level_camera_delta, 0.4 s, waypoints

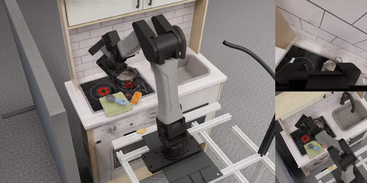R -87 809 995, -31 76 57, 67 -26 70, 31. Camera 847, 1 67 74, 100 -1 0

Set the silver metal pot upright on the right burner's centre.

R506509495498500499499
